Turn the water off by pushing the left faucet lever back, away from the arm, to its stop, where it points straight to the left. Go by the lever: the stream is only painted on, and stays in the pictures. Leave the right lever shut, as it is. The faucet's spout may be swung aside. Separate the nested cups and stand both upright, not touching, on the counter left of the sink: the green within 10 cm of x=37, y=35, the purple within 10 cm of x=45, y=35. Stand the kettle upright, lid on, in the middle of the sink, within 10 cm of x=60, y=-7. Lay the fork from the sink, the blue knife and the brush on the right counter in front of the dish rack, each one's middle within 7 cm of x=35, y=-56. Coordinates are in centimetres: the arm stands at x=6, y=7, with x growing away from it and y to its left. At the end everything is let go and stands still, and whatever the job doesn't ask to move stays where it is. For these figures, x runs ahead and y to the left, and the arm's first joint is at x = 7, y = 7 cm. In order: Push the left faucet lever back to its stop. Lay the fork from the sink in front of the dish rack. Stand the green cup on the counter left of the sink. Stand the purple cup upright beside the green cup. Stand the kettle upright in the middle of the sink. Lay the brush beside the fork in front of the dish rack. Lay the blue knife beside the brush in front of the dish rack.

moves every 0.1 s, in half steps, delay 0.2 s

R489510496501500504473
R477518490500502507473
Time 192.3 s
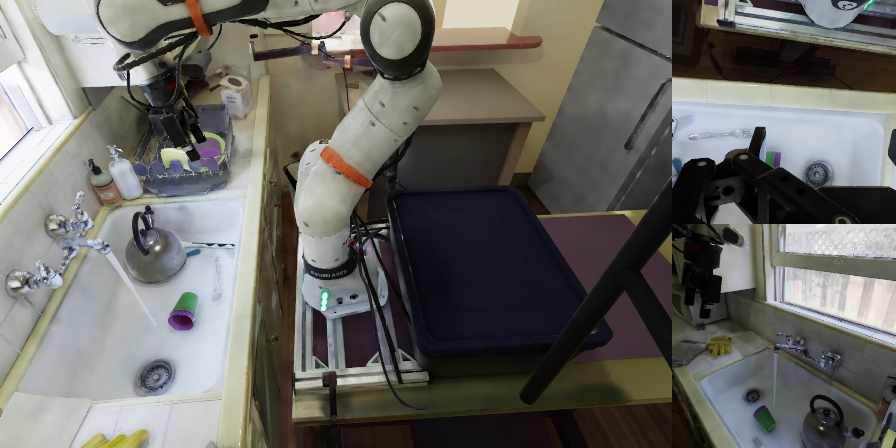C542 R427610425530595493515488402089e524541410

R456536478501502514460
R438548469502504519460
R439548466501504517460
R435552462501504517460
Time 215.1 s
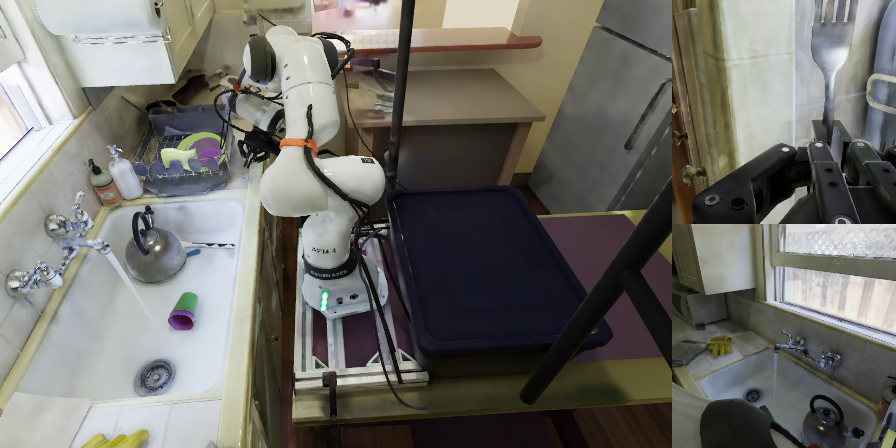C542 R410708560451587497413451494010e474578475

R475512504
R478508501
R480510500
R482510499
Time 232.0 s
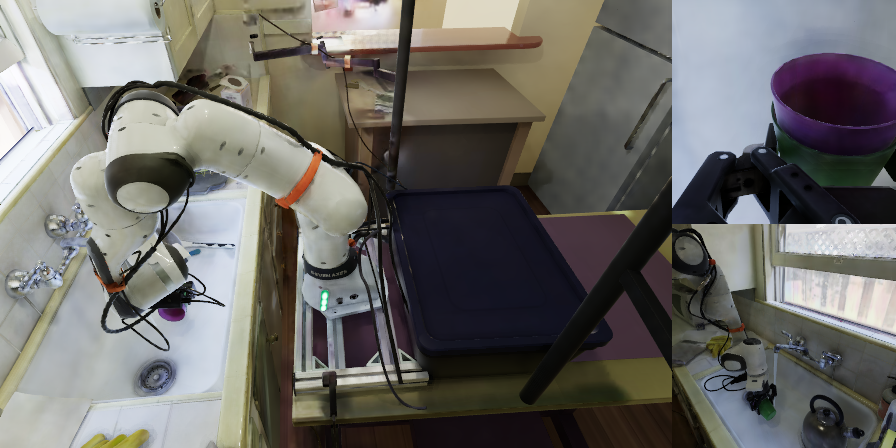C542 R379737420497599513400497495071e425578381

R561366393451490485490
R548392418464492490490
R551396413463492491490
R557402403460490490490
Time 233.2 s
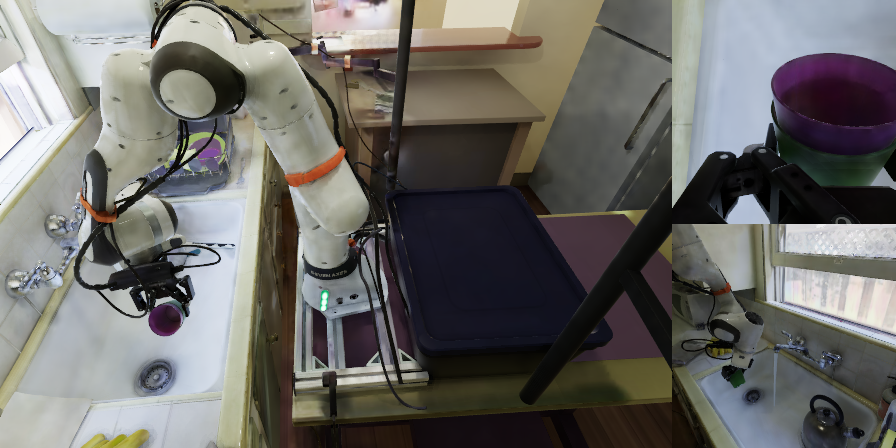C542 R398705383519591462402512482071e449548393

R528452435471496505490
R531452428468496504490
R538450418462496504490
R530458437471496505490
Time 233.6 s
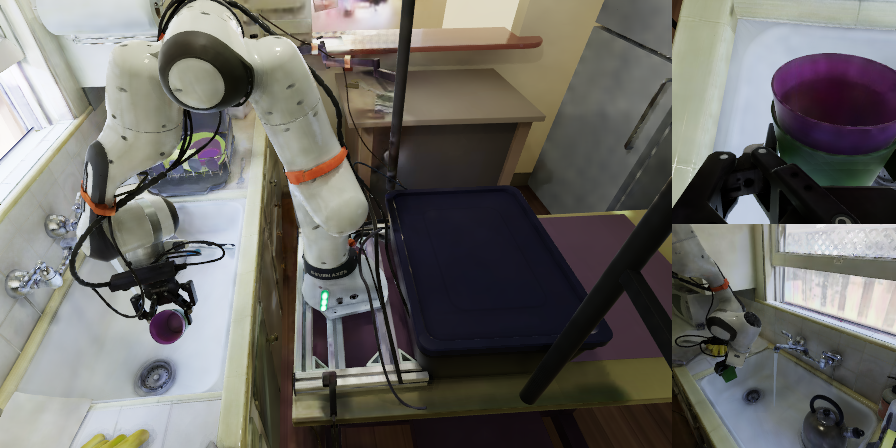C542 R403701373523584451404513477071e452546394

R528458435471496505490
R530458431468496504490
R535456418462496504490
R525464438471498505490
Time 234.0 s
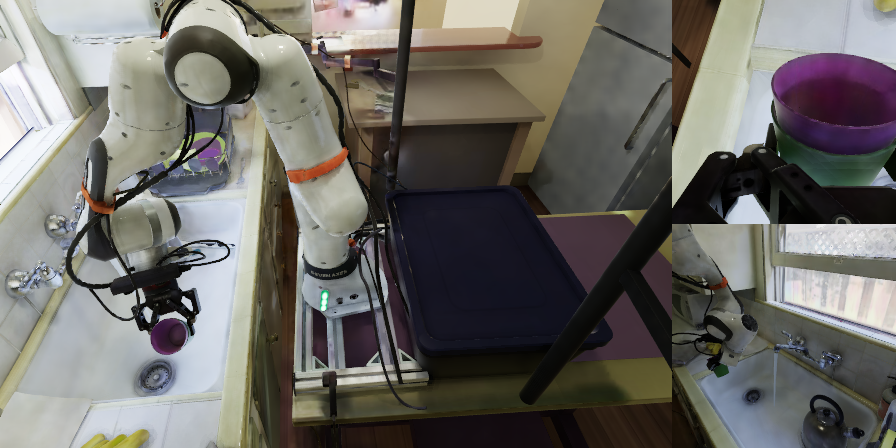C542 R409697363526576441405512473071e453545395

R527468436471498505490
R528470431468498504490
R533470419464498502490
R535480415463498501490
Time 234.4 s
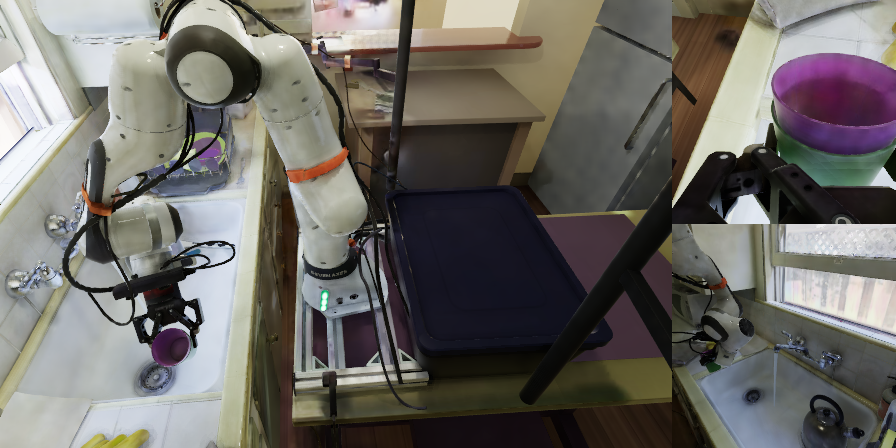C542 R414693352530566431406510468071e453545394

R536490412462496499490
R534498416463496498490
R529508417463496498490
R523516415463496498490
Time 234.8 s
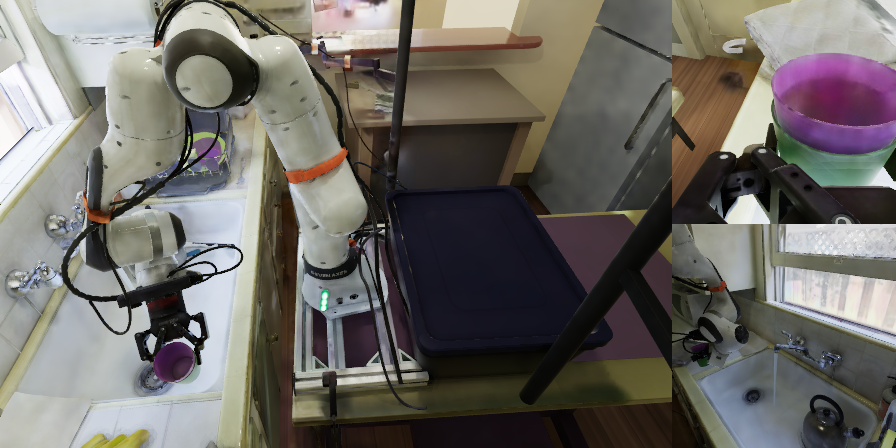C542 R421689339534552422407507464071e451547392

R516518419466498498490
R511532426472500499490
R505542438478500501490
R499542450482502503490
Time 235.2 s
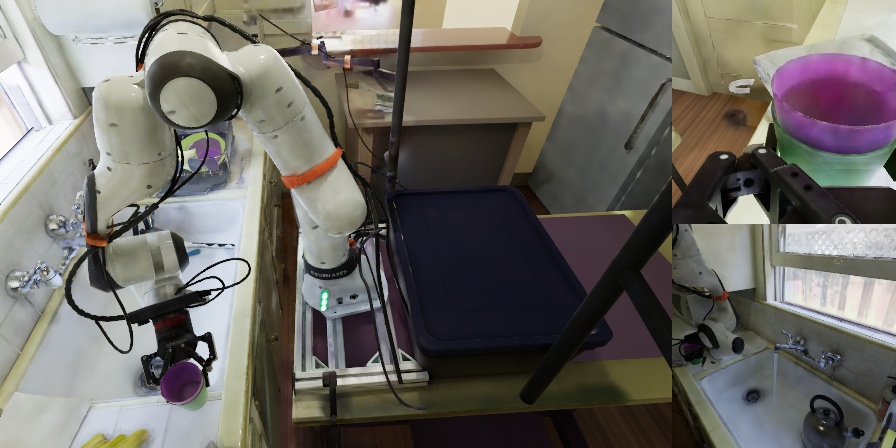C542 R428690328539538416408504460071e445552388

R494540462487504503490
R489536473491504505490
R487532480492504506490
R485526481494506505490
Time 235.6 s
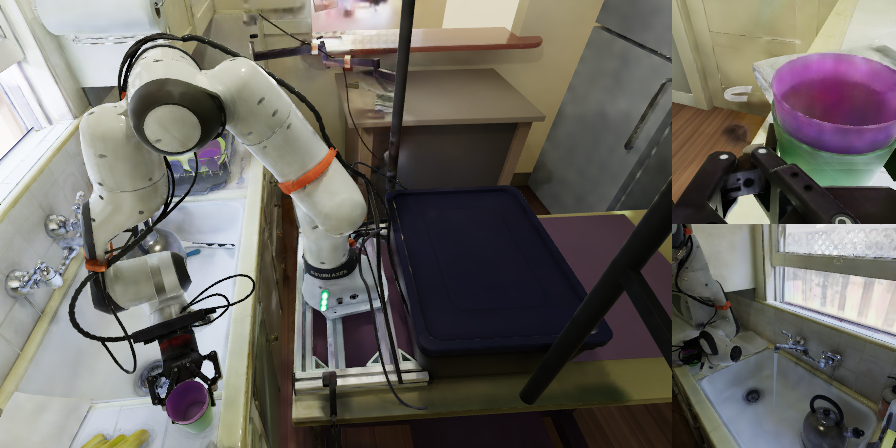C542 R431696321541532414409503458071e438560384

R485522484494506505490
R485520487494506505490
R484514489495506506490
R484514489495506506490
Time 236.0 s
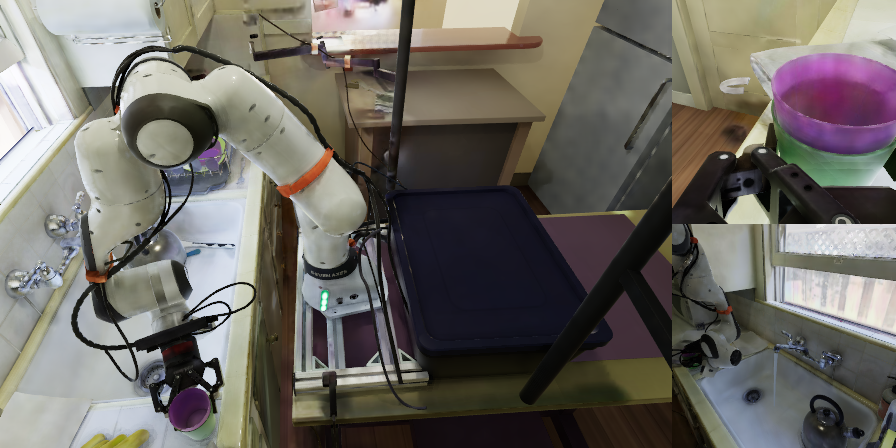C542 R431700320541531414409503458071e435563382

R485514491495506506490
R485510491495506506490
R485506491495506506490
R485502491496506505490
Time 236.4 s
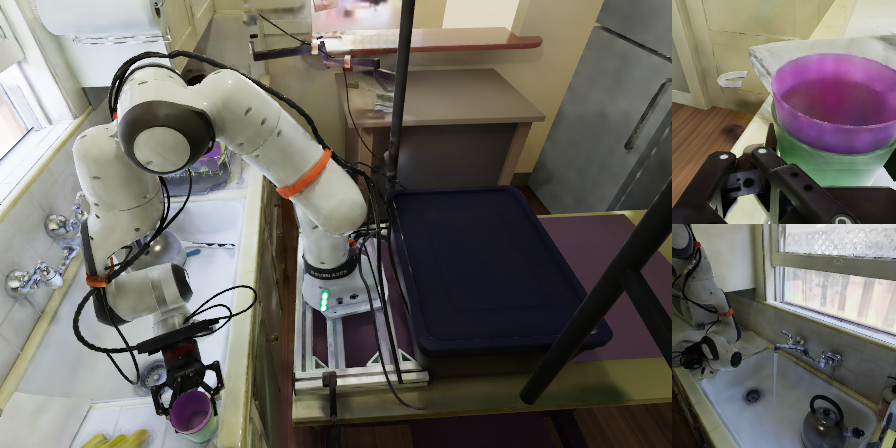C542 R431703320541531414409503458071e433565382

R485502491496506505490
R485502491496506505490
R485502491496506505490
R485502491496506505490
R485502491496506505490
R488502494498504504490
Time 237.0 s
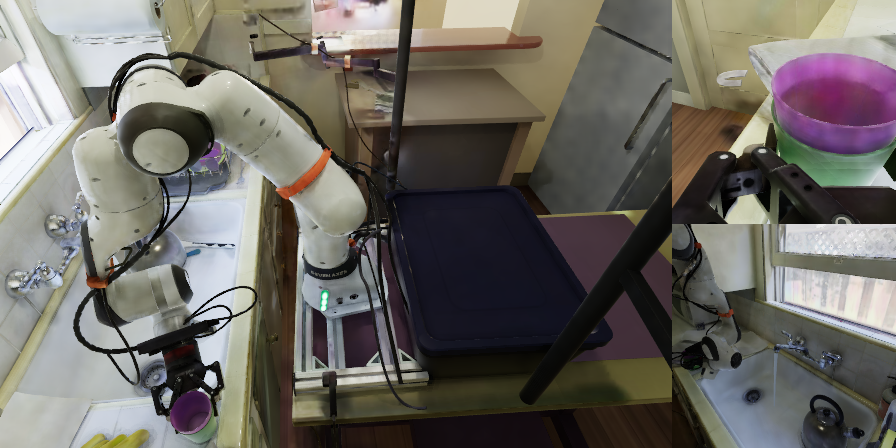C542 R431703320540531414409502458071e433566382

R492504499
R496504501
hold
hold
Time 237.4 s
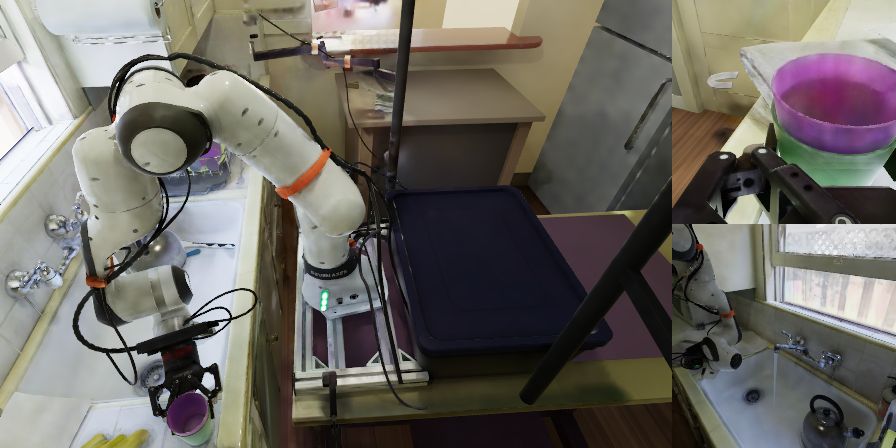C542 R429703319538529412408501460071e432567382

hold
R500502500501500502518
R498502501501500502518
R498502501501500502518
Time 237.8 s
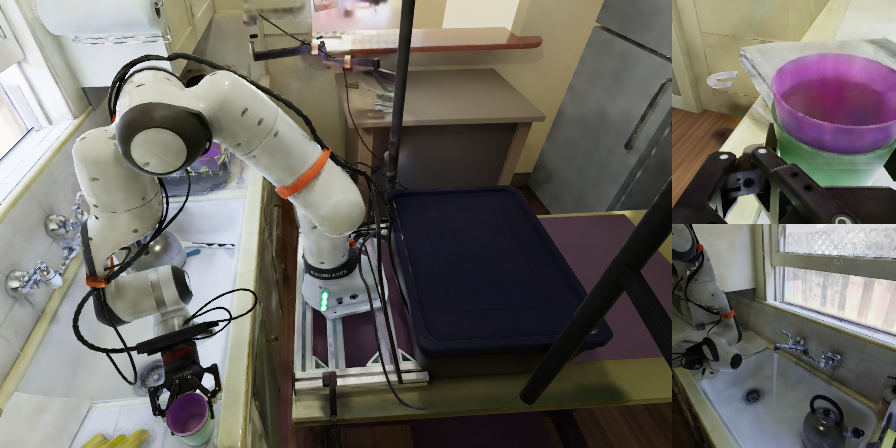C542 R429703319538529412408500460071e432567382

R498502501501500502512
hold
hold
hold
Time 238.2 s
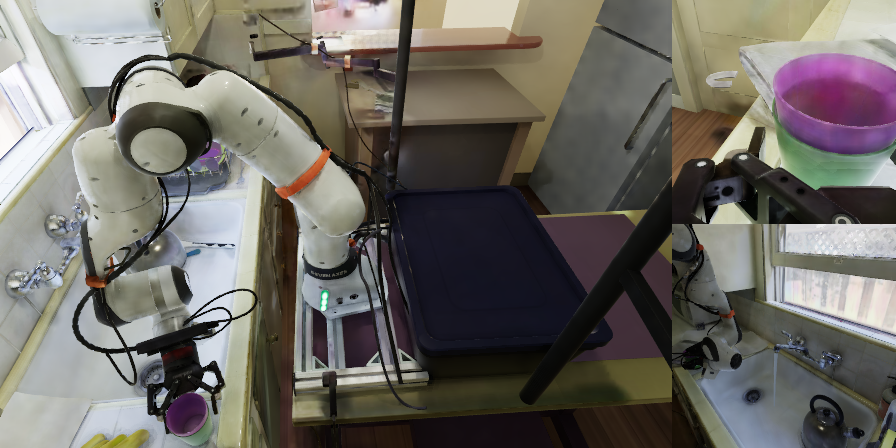C542 R429703319538529412408500460089e432567383

hold
hold
hold
hold
hold
